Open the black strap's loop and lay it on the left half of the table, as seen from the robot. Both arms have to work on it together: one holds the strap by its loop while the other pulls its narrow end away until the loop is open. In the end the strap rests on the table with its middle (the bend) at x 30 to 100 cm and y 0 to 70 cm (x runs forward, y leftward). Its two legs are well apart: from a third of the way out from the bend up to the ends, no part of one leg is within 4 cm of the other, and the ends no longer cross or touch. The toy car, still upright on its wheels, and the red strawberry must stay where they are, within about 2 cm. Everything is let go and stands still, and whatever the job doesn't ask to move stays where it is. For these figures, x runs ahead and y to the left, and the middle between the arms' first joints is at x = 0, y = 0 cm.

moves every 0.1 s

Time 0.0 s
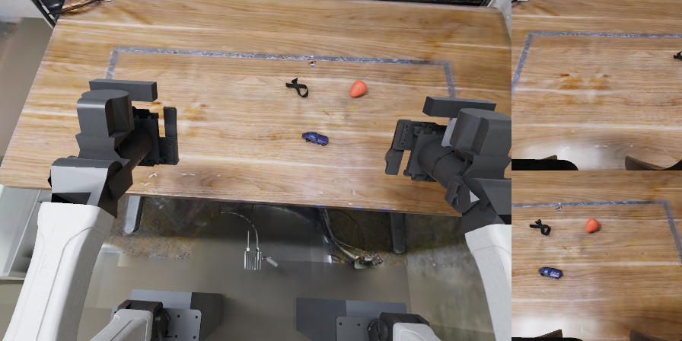C569 R579647315504569572600500494074 L454646321503569572600500496074

R496503507500498500460
R493506513501496500460
R487512525501493500468
R481520535500489500490
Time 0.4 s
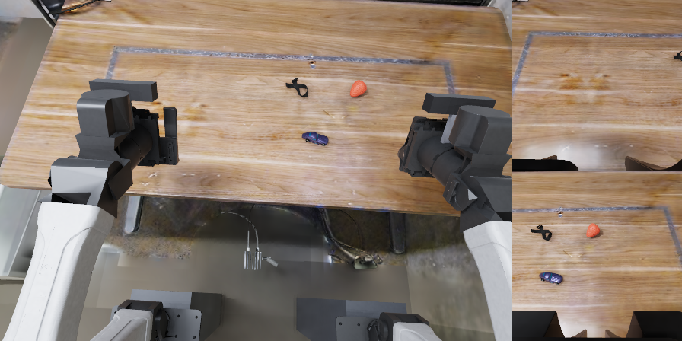C569 R578647318503568574600500496025 L454646321503569572600500496074

R477525538499487500509
R476524539500486501500
R476520540502486501500
R475518542504485501500
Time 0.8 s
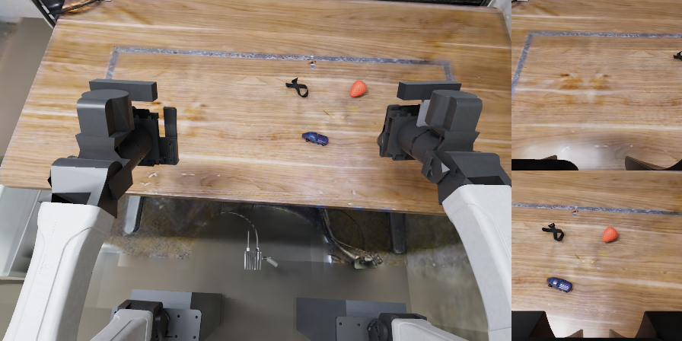C569 R573654328495569573600501506028 L454646321503569572600500496074

R480514532503488500500
R479516531502488500500
R477517534502487500500
R474521540502486500500
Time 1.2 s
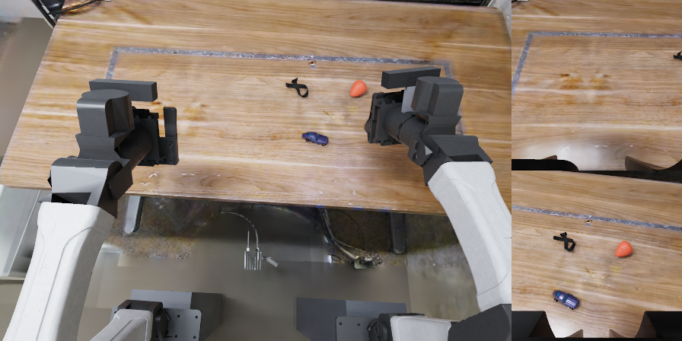C569 R567657340486565574598501517028 L454646321503569572600500496074

R479521529501488500500
R479522528500488500500
R478521530500487500500
R475523538501486500500
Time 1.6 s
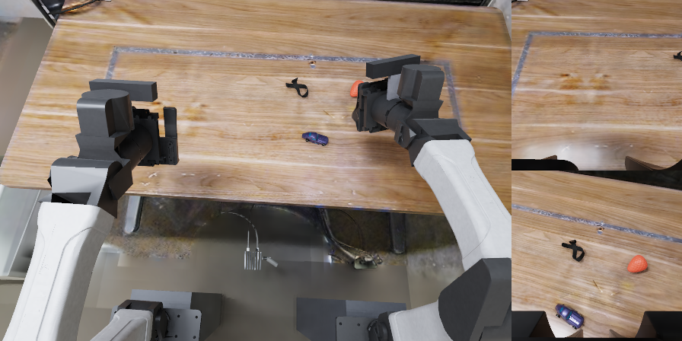C569 R563661350479564574596501527028 L454646321503569572600500496074

R479523528500488500500
R479526525499488500500
R478526527500487500500
R474527535501486500500
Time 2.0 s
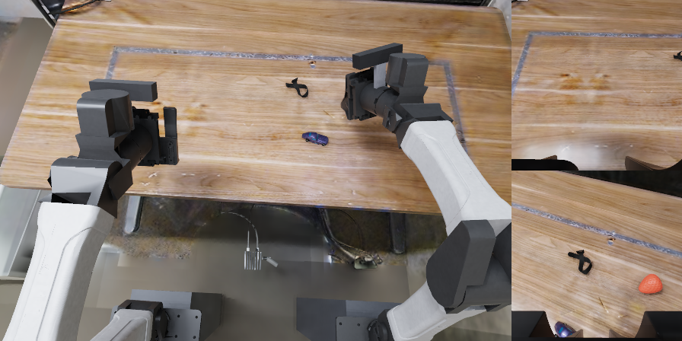C569 R559665358472563573594501535028 L454646321503569572600500496074

R478525526500488500500
R477528524499488500500
R477529526499487500500
R474531533499486500500
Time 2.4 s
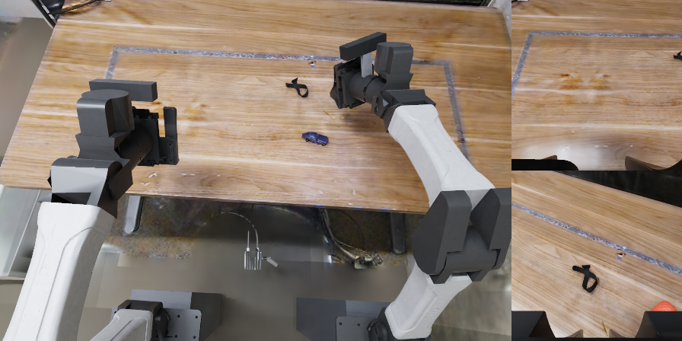C569 R553669370464559572589500545028 L454646321503569572600500496074

R479531522498488499500
R478535518496489499500
R477537516496490499500
R476537521496490499500
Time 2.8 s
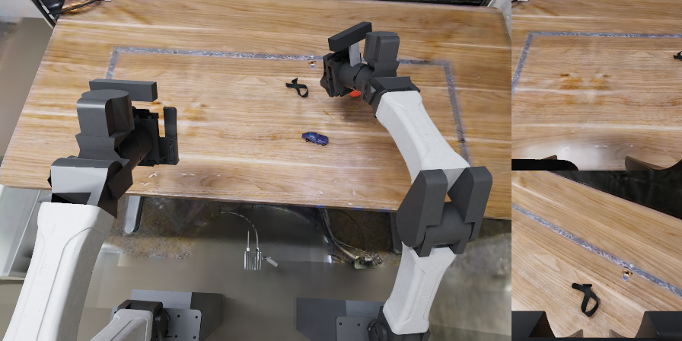C569 R548672381458556571585498552028 L454646321503569572600500496074

R482538509494492499500
R484540504492494499500
R486540500491496499500
R486538503492496499500
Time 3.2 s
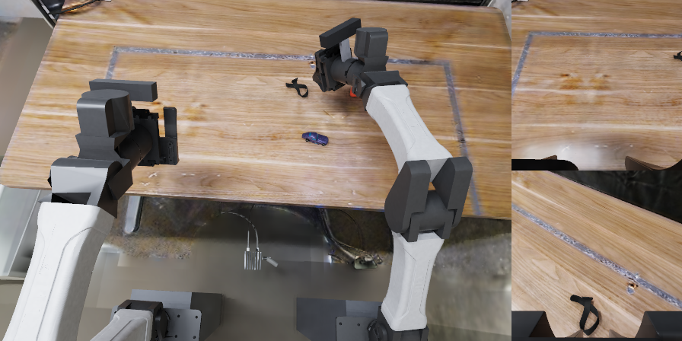C569 R544675386455555570583497555028 L454646321503569572600500496074

R486539500492497499500
R488540497491497499500
R490538495491497499500
R491536496491498499500
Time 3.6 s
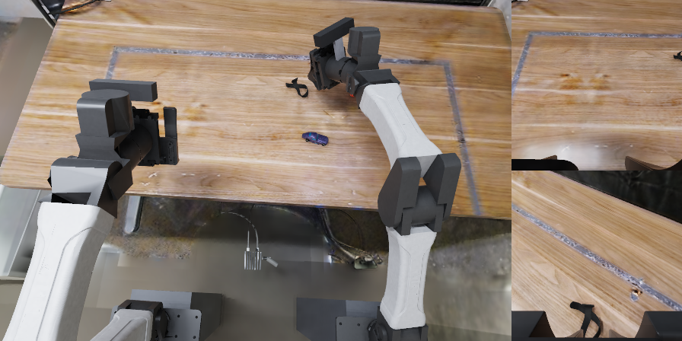C569 R542677389454555570583497556028 L454646321503569572600500496074

R491536495491498499500
R491536495491498499500
R490538495490498498500
R492538493490499498500
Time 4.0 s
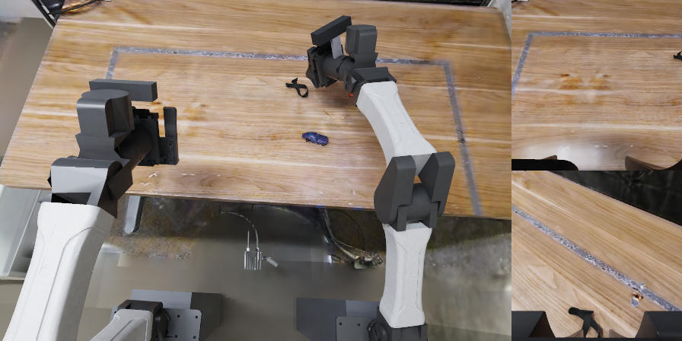C569 R541678391454554570582497557028 L454646321503569572600500496074

R494537491490499498500
R496536488490499498500
R497535489490499498500
R498535489490499498500
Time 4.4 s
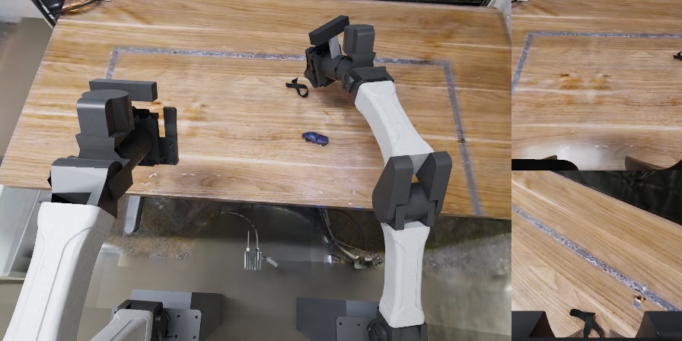C569 R540679391453555569582497557028 L454646321503569572600500496074

R498535489490499498500
R498532490491499499500
R498522492494500499500
R498509496
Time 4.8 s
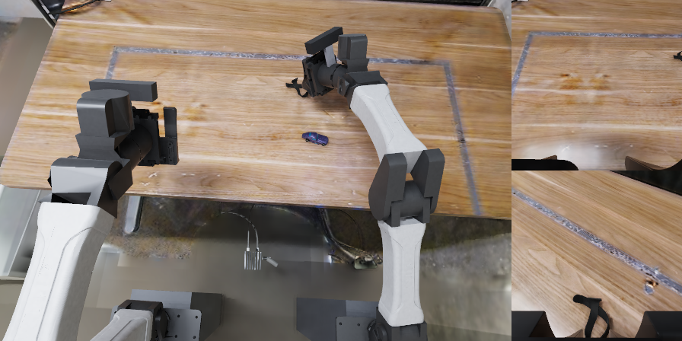C569 R539687389454561564582501558028 L454646321503569572600500496074

hold
R500498500
R502498501
R502498501
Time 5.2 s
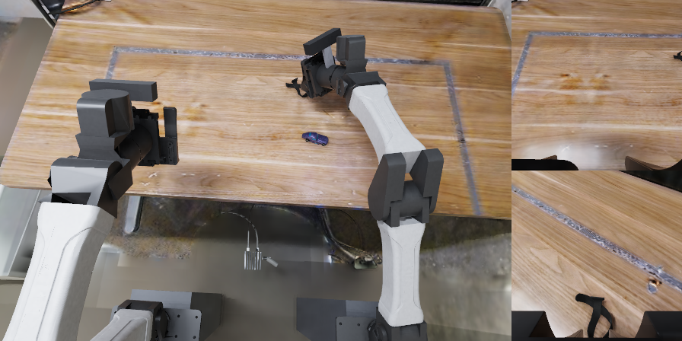C569 R539688388453562563581502558028 L454646321503569572600500496074

R502496502
R502495502
R502494503
R501493504
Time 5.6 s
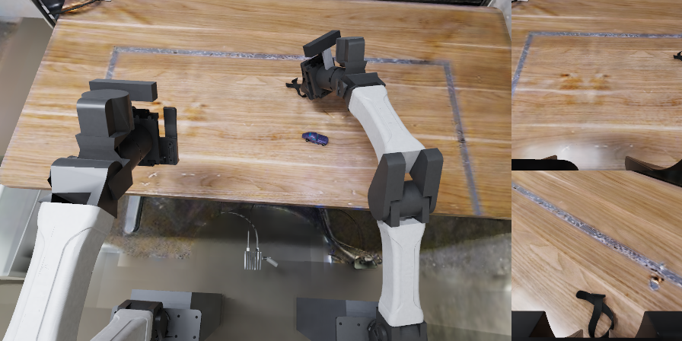C569 R539689387454562563581502558028 L454646321503569572600500496074

R501491504
R501492504
R501492503
R501493502
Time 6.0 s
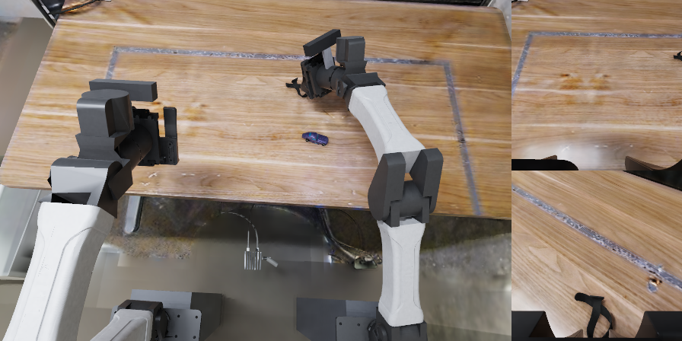C569 R539689388454562564581501558028 L454646321503569572600500496074

R501493501
R500494501
R499496502
R498497502
R495501504
R492505506500500500500
R489509508
R486516508499500500500
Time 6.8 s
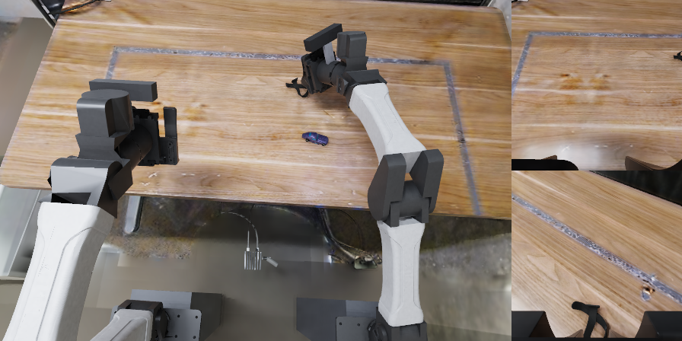C569 R539684391454558567582498557028 L454646321503569572600500496074

R487532503495500499500
R488546498492500499500
R492550495491500499500
R495546495492500499500
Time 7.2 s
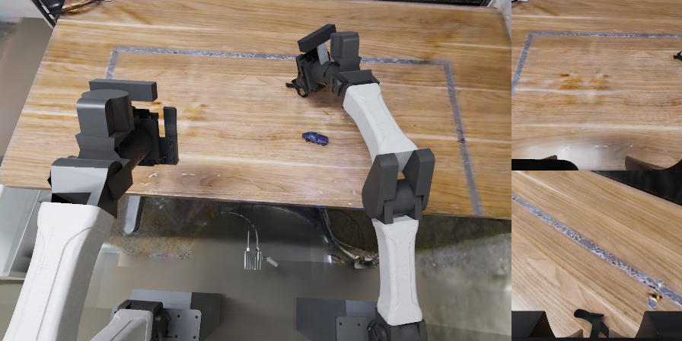C569 R536688392454559566581498558028 L454646321503569572600500496074

R496538496494500500500
R496536496495500500500
R496539496495500500500
R497542494494500499500
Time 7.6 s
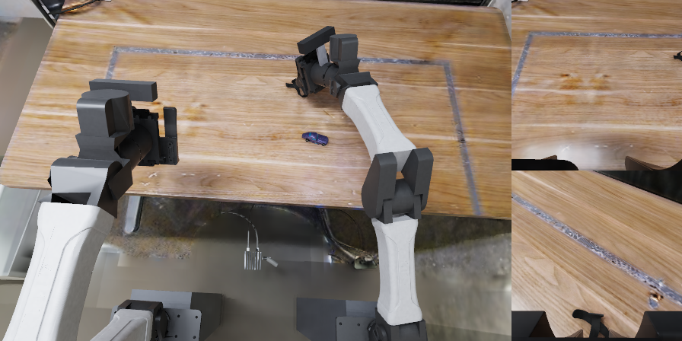C569 R536689393454558567582498558028 L454646321503569572600500496074

R497541494493500499500
R497540494494500500500
R496539494494500500500
R496538494493500500500
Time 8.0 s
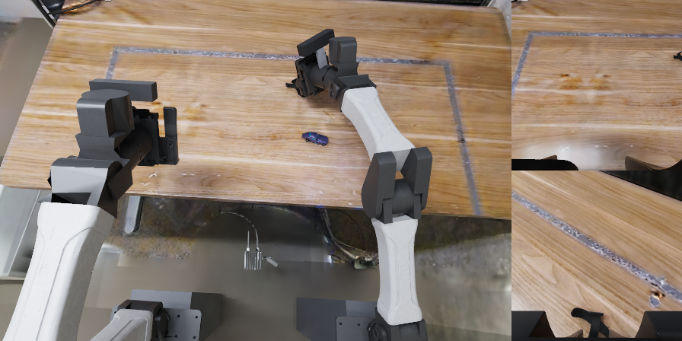C569 R536691393454558567582498558028 L454646321503569572600500496074

R496535494493500500500
R496533494494500500500
R496533494494500500500
R496533494494500500500
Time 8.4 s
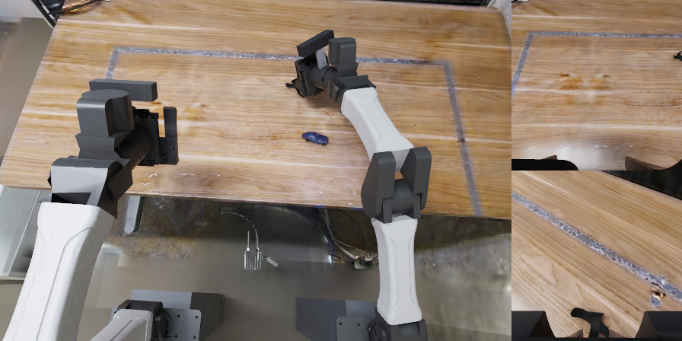C569 R536692393454558567582498557028 L454646321503569572600500496074

R497531493493500499500
R497525493494500499500
R498512495497500499500
R499500498
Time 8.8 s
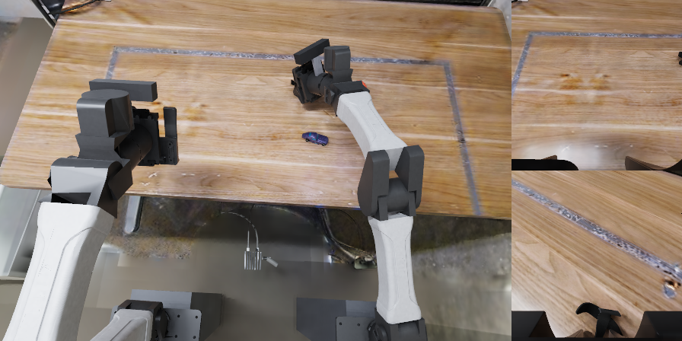C569 R535699392454561564582501557028 L454646321503569572600500496074

R499500498
R499500497
R499500498
R499500498
R499500498
R499500498
R500500498
R500500498
R499500498
R500500498499500500472
